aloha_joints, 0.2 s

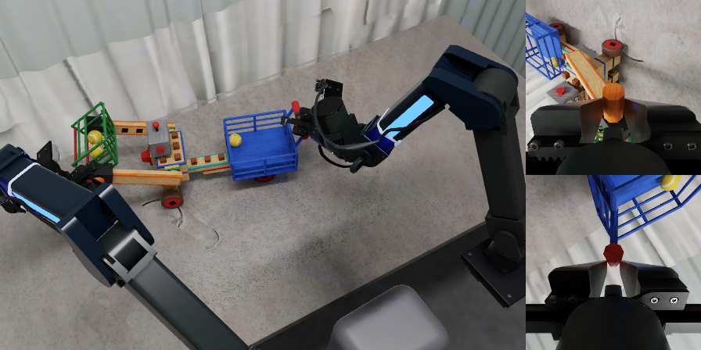R joints 26 117 51 38 28 45, 473 -116 175, 89 -8 -44, 30 83 46, 17. L joints 25 148 134 -75 46 30, 502 343 189, 26 -65 -71, 19 76 -63, 22. Camera -169 354 1037, 51 -29 -81, -51 -86 -1
[0.429, 2.583, 2.341, -1.318, 0.804, 0.522, 0.26, 0.452, 2.047, 0.886, 0.666, 0.487, 0.778, 0.20]

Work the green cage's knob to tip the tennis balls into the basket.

[0.394, 2.455, 2.243, -1.293, 0.846, 0.493, 0.00, 0.453, 2.048, 0.887, 0.665, 0.477, 0.777, 0.00]
